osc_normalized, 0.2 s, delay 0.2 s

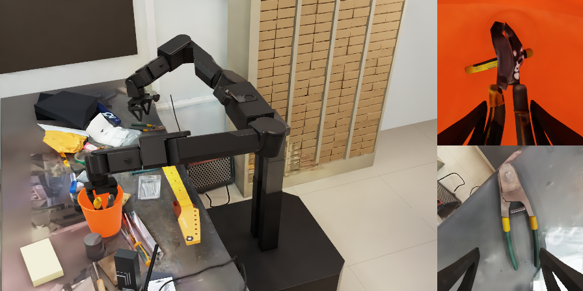R 456 -404 58, -13 18 -98, 62 79 6, 70. L 721 250 123, 3 27 -96, -100 -7 -5, 51. Base. Camera 770 1609 1267, -26 -78 -56, -95 32 0

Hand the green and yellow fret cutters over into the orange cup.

[0.013, 0.028, 0.014, -0.021, -0.016, 0.085, -0.42, 0.000, 0.000, 0.000, 0.000, 0.000, 0.000, 0.79, 0.000, 0.000, 0.000]
